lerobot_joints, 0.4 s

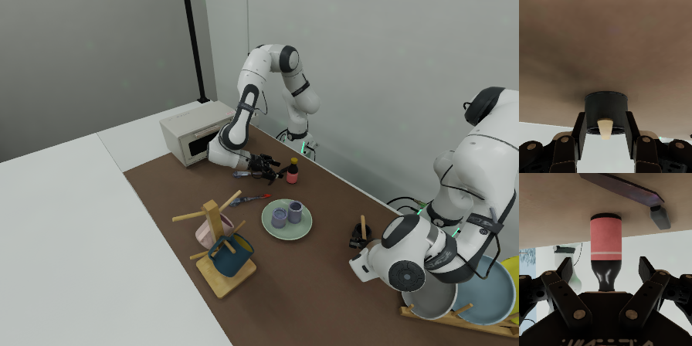R joints -7 26 16 -112 35 85 32, 375 -178 73, -74 54 -40, -59 -81 1, 81. L joints -6 15 -3 -119 -25 96 -26, 404 273 49, -59 -39 -70, 55 -84 0, 39. Camera 993 370 787, -49 -56 -66, -75 66 0
{"right_j1.pos": -7.5, "right_j2.pos": 26.4, "right_j3.pos": 15.9, "right_j4.pos": -112.4, "right_j5.pos": 35.5, "right_j6.pos": 84.7, "right_j7.pos": 32.4, "right_grip.pos": 93, "left_j1.pos": -5.9, "left_j2.pos": 14.5, "left_j3.pos": -2.7, "left_j4.pos": -119.0, "left_j5.pos": -25.2, "left_j6.pos": 95.9, "left_j7.pos": -26.5, "left_grip.pos": 45}

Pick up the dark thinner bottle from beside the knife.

{"right_j1.pos": -5.1, "right_j2.pos": 24.0, "right_j3.pos": 16.9, "right_j4.pos": -120.1, "right_j5.pos": 38.5, "right_j6.pos": 90.7, "right_j7.pos": 30.8, "right_grip.pos": 93, "left_j1.pos": -5.9, "left_j2.pos": 14.5, "left_j3.pos": -2.7, "left_j4.pos": -119.0, "left_j5.pos": -25.2, "left_j6.pos": 95.9, "left_j7.pos": -26.5, "left_grip.pos": 46}
